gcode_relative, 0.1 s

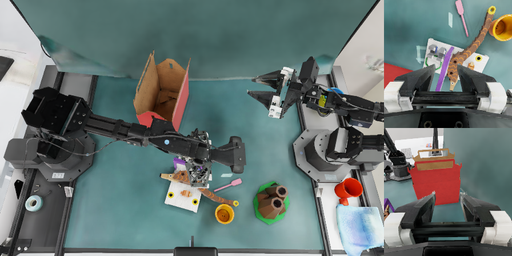R 123 -180 273, 37 91 -17, 93 -38 0, 42. L -83 -27 172, 12 -17 -98, -99 0 -12, 39. Camera -304 -1 906, 42 1 -91, 0 -100 -1

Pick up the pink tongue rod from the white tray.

T1 G91 G1 X0.0 Y0.0 Z0.0 A0.0 B0.0 C0.0 S41.8
T2 G91 G1 X-2.7 Y-8.5 Z-2.4 A-1.0 B0.3 C1.6 S40.0
